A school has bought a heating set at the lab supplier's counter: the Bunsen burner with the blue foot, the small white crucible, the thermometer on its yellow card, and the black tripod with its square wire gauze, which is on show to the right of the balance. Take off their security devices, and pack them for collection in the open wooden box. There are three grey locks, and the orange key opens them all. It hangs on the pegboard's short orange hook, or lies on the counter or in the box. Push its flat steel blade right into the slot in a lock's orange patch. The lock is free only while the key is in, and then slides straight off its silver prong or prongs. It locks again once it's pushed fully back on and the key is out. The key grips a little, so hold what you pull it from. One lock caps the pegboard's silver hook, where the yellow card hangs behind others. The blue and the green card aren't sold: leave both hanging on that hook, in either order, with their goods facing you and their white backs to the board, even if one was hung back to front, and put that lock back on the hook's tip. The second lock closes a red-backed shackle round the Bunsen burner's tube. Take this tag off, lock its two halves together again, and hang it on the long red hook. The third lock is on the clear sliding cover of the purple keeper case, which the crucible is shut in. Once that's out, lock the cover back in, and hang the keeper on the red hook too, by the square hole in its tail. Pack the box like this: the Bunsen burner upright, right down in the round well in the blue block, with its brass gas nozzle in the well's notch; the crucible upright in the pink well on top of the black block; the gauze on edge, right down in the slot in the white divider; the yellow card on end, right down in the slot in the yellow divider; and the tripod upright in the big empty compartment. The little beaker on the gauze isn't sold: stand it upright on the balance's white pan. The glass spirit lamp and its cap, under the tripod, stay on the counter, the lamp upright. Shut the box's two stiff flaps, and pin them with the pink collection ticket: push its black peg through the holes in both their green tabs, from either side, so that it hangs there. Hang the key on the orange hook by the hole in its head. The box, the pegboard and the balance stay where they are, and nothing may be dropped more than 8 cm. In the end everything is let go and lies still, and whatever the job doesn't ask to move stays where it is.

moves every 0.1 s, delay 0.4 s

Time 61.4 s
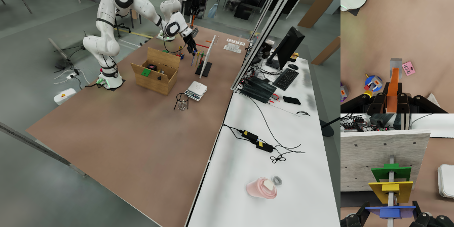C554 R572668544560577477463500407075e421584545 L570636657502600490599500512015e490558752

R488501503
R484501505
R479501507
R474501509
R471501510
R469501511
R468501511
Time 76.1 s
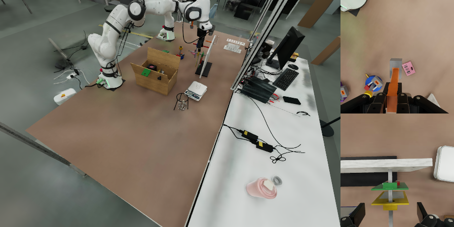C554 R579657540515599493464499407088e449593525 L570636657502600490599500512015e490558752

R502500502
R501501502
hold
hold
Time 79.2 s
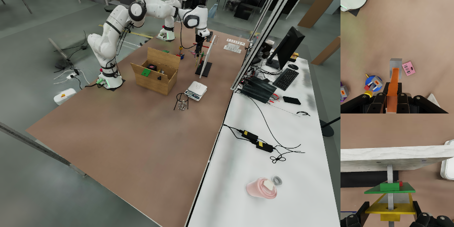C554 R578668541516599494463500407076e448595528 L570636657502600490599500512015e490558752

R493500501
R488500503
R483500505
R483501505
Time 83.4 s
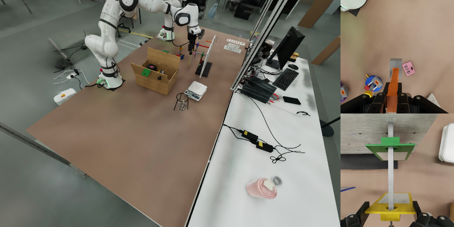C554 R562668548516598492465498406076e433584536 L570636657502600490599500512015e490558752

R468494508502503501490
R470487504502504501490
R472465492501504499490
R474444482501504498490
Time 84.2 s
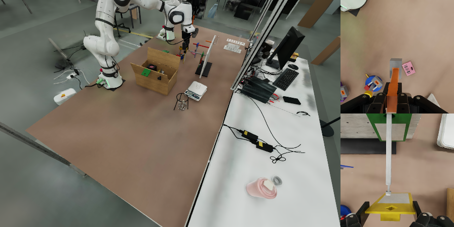C554 R549666550515599491467497406076e422576537 L570636657502600490599500512015e490558752

R455428473505504501490
R456442475505504502490
R452463472504504502490
R449478467503504502490
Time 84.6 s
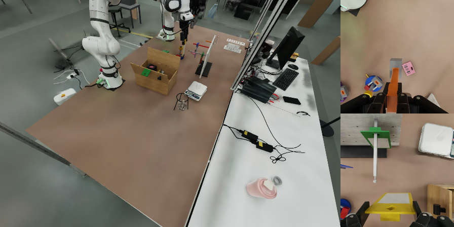C554 R541642542517598489465496406076e411565529 L570636657502600490599500512015e490558752

R439489457502504501490
R431493447501504500490
R424492441500504498490
R420488438500504496490
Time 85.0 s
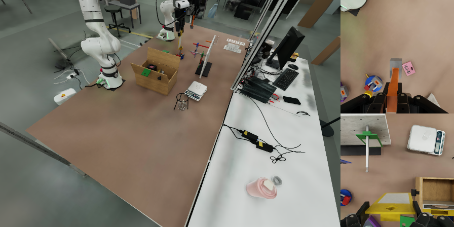C554 R529624533516598492464498407076e399556517 L570636657502600490599500512015e490558752

R422487443499503495490
R425489449500503494490
R436500460501502494490
R446510469502502494490
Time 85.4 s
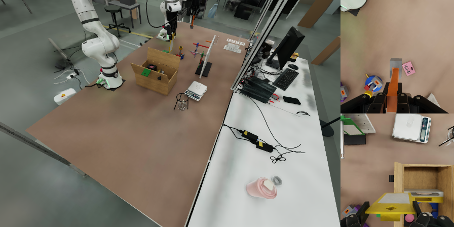C554 R511625517511599493463497407076e384555516 L570636657502600490599500512015e490558752

R459529480503501495490
R471543488503501495490
R483558495503501495490
R490567499503501494490
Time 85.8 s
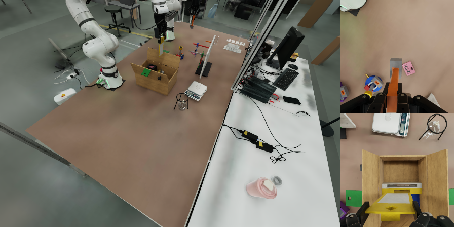C554 R492625500511599490461495408076e366561522 L570636657502600490599500512015e490558752

R495566502503501495490
R497562503503501495490
R500553504503501495490
R503547506504501495490
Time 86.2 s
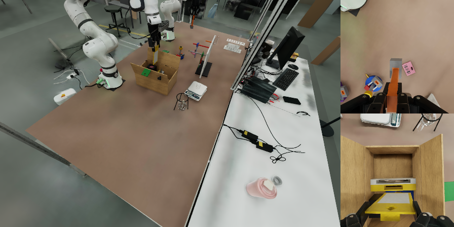C554 R484640495511599490460495409076e358565525 L570636657502600490599500512015e490558752

R504535507504500496490
R505525507505501496490
R506512508505501496490
R507502508505501496490
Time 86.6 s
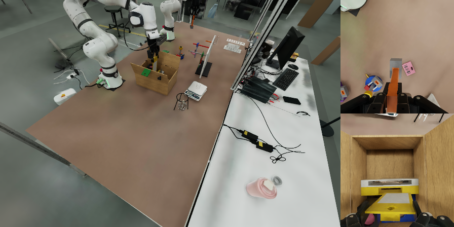C554 R481661494512599488460494409076e359564524 L570636657502600490599500512015e490558752

R507496507504501496490
R506494507504501496490
R506493507504501496490
R506493507504501496490
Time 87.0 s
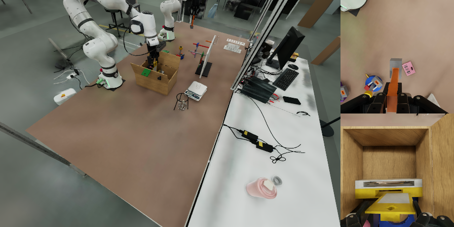C554 R481671494512599489460494408076e363562522 L570636657502600490599500512015e490558752

R505493505503501497490
R503494503502501497490
R501494501
R500496500
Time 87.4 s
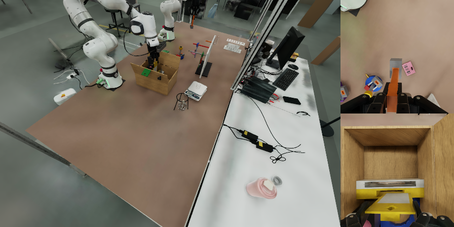C554 R482671494513599490460496408076e363562522 L570636657502600490599500512015e490558752

R499497499
R498499498
R497501498
R497502499
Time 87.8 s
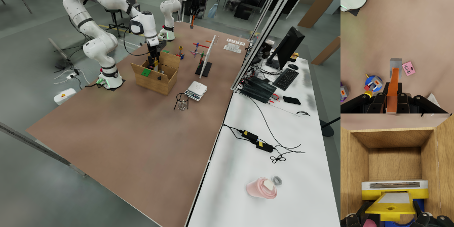C554 R483670496515599493459499409076e363562521 L570636657502600490599500512015e490558752

R497502499
hold
hold
hold
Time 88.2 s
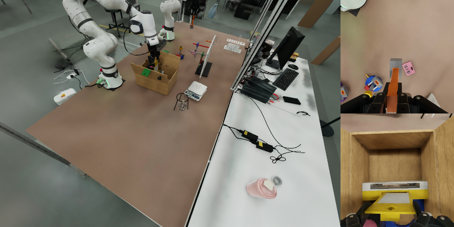C554 R483669495516598492459500409076e362562522 L570636657502600490599500512015e490558752

hold
R500500503504499499490
R499500506507499498490
R499500505506499498490
R499501502504500499490
hold
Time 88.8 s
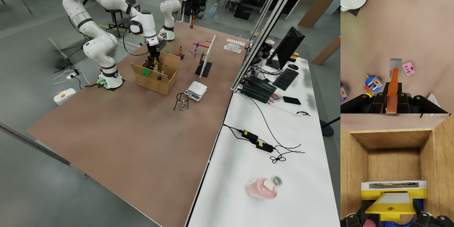C554 R483670495516598492459500409076e362562522 L570636657502600490599500512015e490558752

hold
hold
hold
R502506500
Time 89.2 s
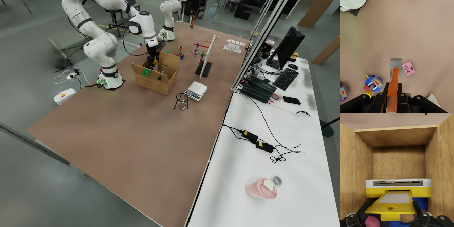C554 R482669497517599498460505409076e361562520 L570636657502600490599500512015e490558752

R502511499
R502514500
R502517500
R503517502
R503517502
R503513503
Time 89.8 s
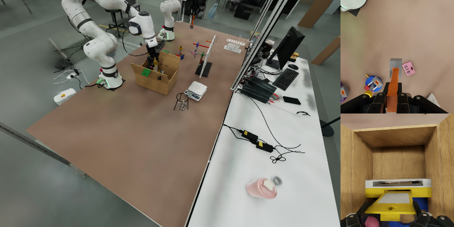C554 R482670496518598498459506409076e361561520 L570636657502600490599500512015e490558752

R503509503
R504506503
R504504503
R504504503
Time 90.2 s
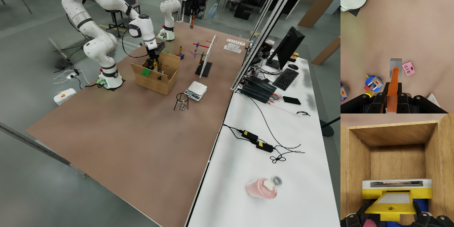C554 R482674496518598498459506409076e363560519 L570636657502600490599500512015e490558752

R503503503
R503503502
R503502501
R502501500
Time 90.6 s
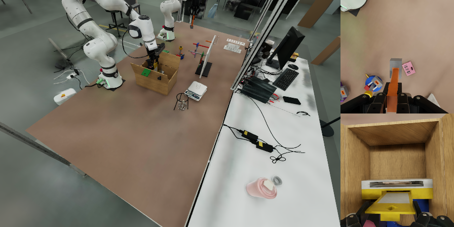C554 R482675496518598499459506409076e364560518 L570636657502600490599500512015e490558752

R502500500
R502499500
R502498500
R502498499
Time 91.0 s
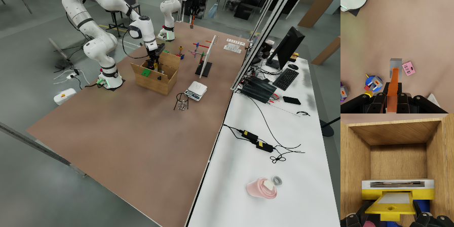C554 R482676497518598498460506409076e365559518 L570636657502600490599500512015e490558752

R501499499
hold
hold
hold
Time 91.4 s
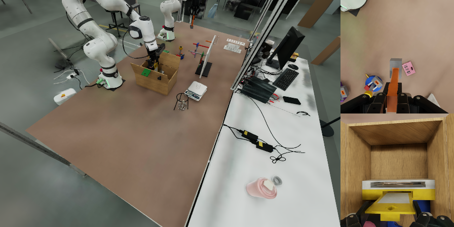C554 R482676497518598499460506409076e365559517 L570636657502600490599500512015e490558752

hold
R499504500
R499508500
R500513500
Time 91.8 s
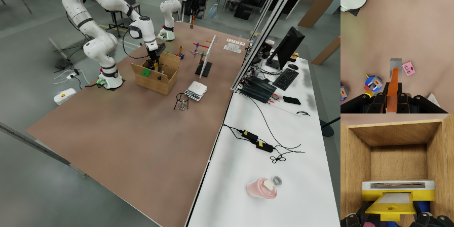C554 R483676496518598498460506409076e366559518 L570636657502600490599500512015e490558752

R500516499
R500518499
R499519498
R498519497
R498519497
R498519497499499499490
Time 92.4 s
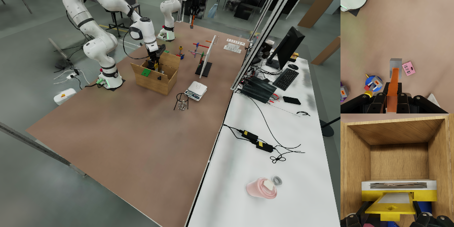C554 R483678497517599499460506409076e368558517 L570636657502600490599500512015e490558752

R498519497e515496497
R498518497e515496497
R498518497
R498516497
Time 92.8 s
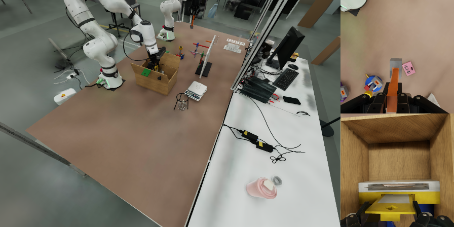C554 R483683497517599499459506409076e373556515 L570636657502600490599500512015e490558752

R498515497
R497511497
R497507497
R497504497
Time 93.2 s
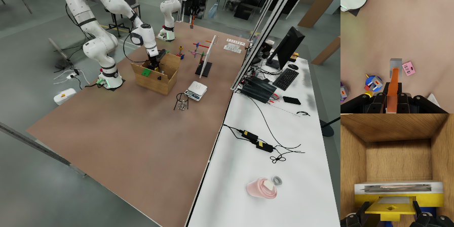C554 R483688497517598499459506409076e377555514 L570636657502600490599500512015e490558752

R498503497
R498502497
R498502497
R497502498
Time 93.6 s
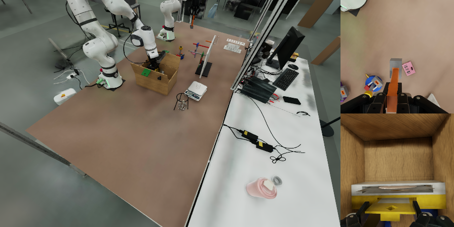C554 R483690497517599499459506409076e381554513 L570636657502600490599500512015e490558752

R497502498
R497502498
R497502498
R496502498
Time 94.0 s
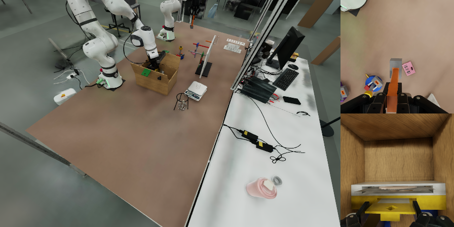C554 R483690497518598499460506409076e381554512 L570636657502600490599500512015e490558752

R496502498
R496502499
R496502499
R496502499
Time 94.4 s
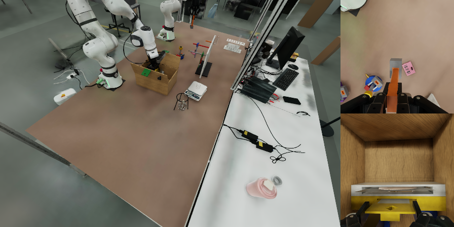C554 R484690497518598499460506408076e381554512 L570636657502600490599500512015e490558752

R496502499500500501514
R496502499500500501513
R496502499500500501513
R498501500500501500507
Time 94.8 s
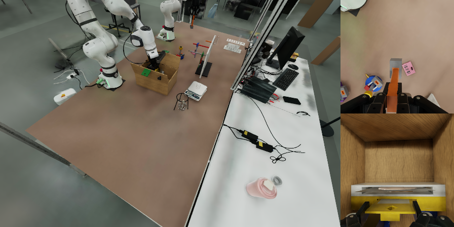C554 R484690497519598498461506408076e381554512 L570636657502600490599500512015e490558752

R502497502
R504496504
R504496504
R504496503
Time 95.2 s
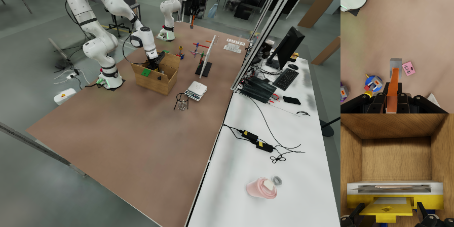C554 R482692496517598498460505408088e381554512 L570636657502600490599500512015e490558752

R504496502
R503497502
R502498501
R500488500
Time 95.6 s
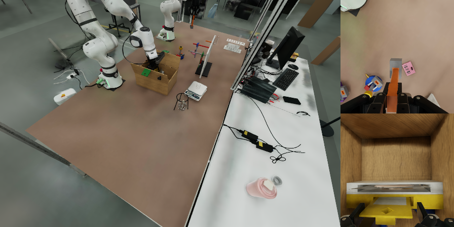C554 R482692496518598498461505408088e381554512 L570636657502600490599500512015e490558752

R500478500
R499465500500499501500
R499457500499498501500
R503458501496490501500
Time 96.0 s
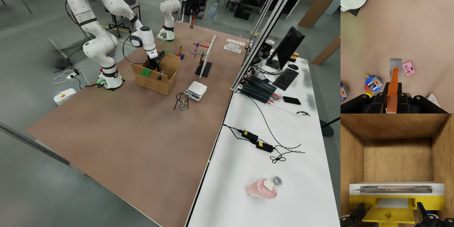C554 R483691496519598498461506408088e380554513 L570636657502600490599500512015e490558752

R506464501494483501500
R514466503491469502500
R522466505489459503500
R532462508488448504500
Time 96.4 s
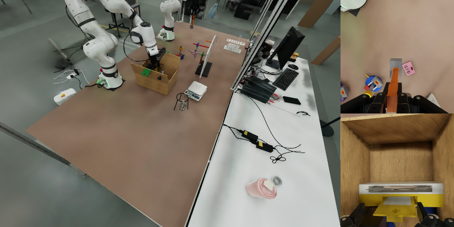C554 R485682498519598500460508408088e374556515 L570636657502600490599500512015e490558752

R538458511487441505500
R543457514487437506500
R545458515487435506500
R548461515487435506500
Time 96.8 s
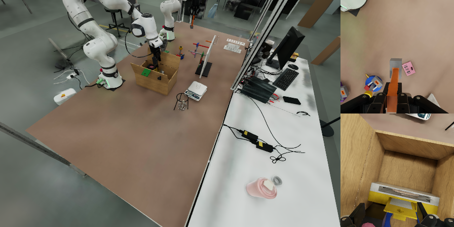C554 R490671500521598497489500401088e368557516 L570636657502600490599500512015e490558752

R551463515486434507500
R558473517486434507500
R566482520486434507500
R577494524487435508500
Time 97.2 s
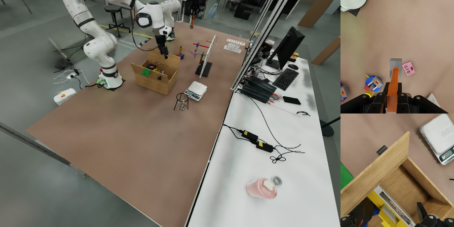C554 R502656505522597495548485414088e373555512 L570636657502600490599500512015e490558752

R586504527487435509500
R594510531488438509500
R600513533489440509500
R603513534490443509500
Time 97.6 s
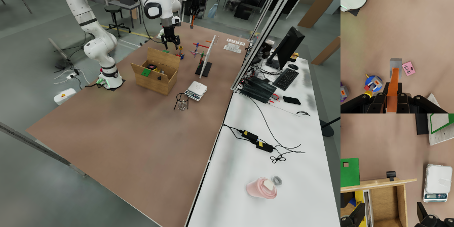C554 R517644512523597493590476464088e386552503 L570636657502600490599500512015e490558752

R605513533491445509500
R602513531492449508500
R598514528492453508500
R586515522493460507500
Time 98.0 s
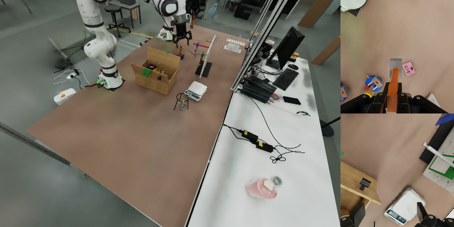C554 R540643521523597491594481528088e412554492 L570636657502600490599500512015e490558752

R578515517494466506500
R566517509495473503500
R557518501496479501500
R543529493497485501500
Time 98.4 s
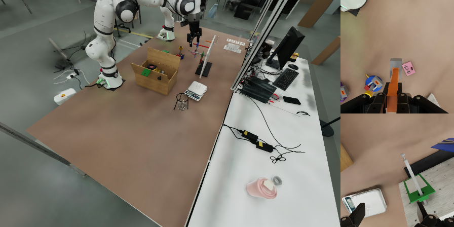C554 R564643533521597492567492573088e441569487 L570636657502600490599500512015e490558752

R530543490497489502500
R520547489497493502500
R514544489497496502500
R512531489498497500500
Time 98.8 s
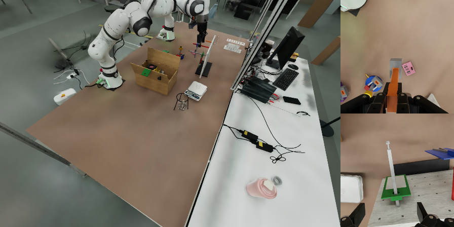C554 R580646540520598493544497590088e456587495 L570636657502600490599500512015e490558752

R511520489
R510513489
R509511488
R508512487
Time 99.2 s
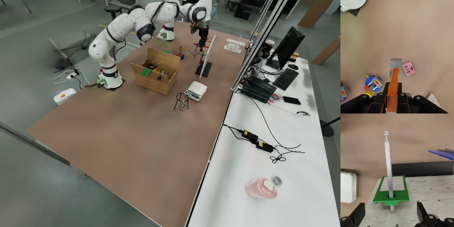C554 R583656540518598494538499593088e460595497 L570636657502600490599500512015e490558752

R507511489
R505510493
R503506496
R502502499
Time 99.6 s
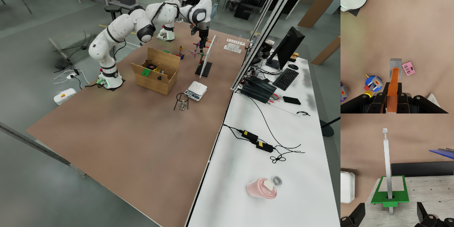C554 R584657539519598494537499593088e461596497 L570636657502600490599500512015e490558752

hold
R500497501
R499498502
R498499502
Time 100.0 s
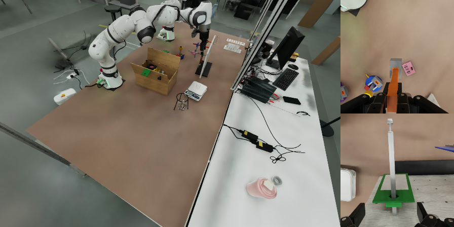C554 R586661537519598492536500593088e462597497 L570636657502600490599500512015e490558752

R498500502
R498500502
R498500502
R498500501
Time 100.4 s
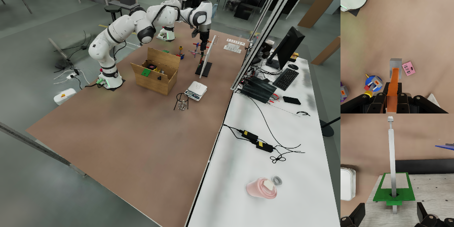C554 R586660537520598493536500593088e462597497 L570636657502600490599500512015e490558752

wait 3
R499507501
R499515502
R499521502
R500525502
R502524500
R502522498
R503515496499503499500
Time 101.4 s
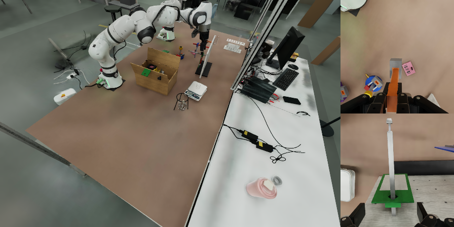C554 R586661538519598493536500593088e462598497 L570636657502600490599500512015e490558752

R502508495499503499500
R502504495499503498500
R503501496500503498500
R502501496500503498460
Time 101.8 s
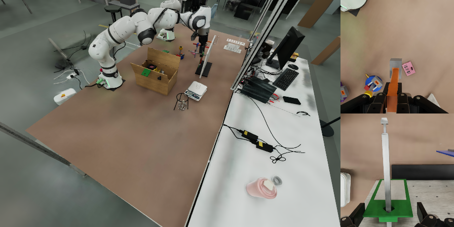C554 R586668539518598493534500594088e462599497 L570636657502600490599500512015e490558752

R502501496499503499460
R501501496499502499460
R500501499500501499460
R499500501500501499460
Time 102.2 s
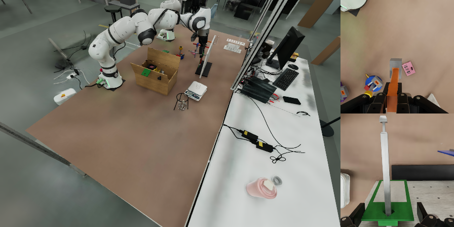C554 R586669539518598493535500594087e463600497 L570636657502600490599500512015e490558752

R499499501500500500460
hold
hold
hold
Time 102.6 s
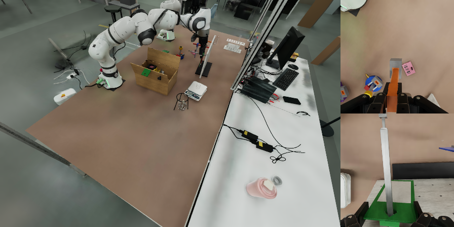C554 R586670538519598492537500593078e463600496 L570636657502600490599500512015e490558752

hold
R496498502
R493496503
R488496505
R485497506
R482498506
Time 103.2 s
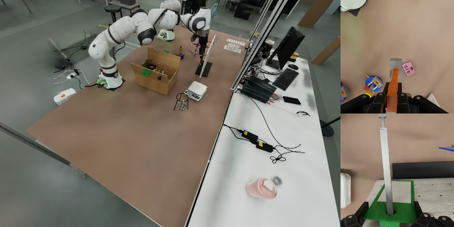C554 R586670538519598492537500593078e463599496 L570636657502600490599500512015e490558752

R480498506
R478498507
R477498508
R477498508
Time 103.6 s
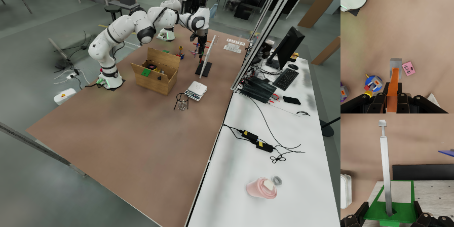C554 R584669539519598491536501593078e461597495 L570636657502600490599500512015e490558752

R477497509
R477497509
R477496510
R477496510
